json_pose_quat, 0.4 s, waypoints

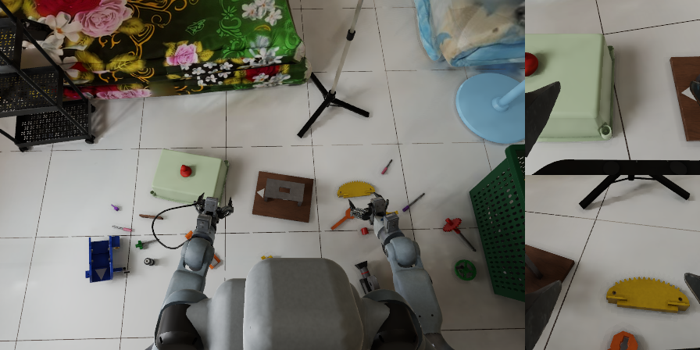R 415 -332 215, 78 21 -59, 27 -96 1, 101. L 417 220 225, 80 -10 -58, -15 -99 -3, 101. Camera 59 51 1515, 32 0 -95, 0 -100 0
{"right": {"position": [0.415, -0.332, 0.215], "rotation": [0.058, -0.882, -0.124, -0.450], "gripper": 0.101}, "left": {"position": [0.417, 0.220, 0.225], "rotation": [0.020, 0.887, -0.074, 0.455], "gripper": 0.101}}

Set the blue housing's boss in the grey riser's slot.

{"left": {"position": [0.389, 0.261, 0.222], "rotation": [-0.005, 0.903, -0.061, 0.425]}}
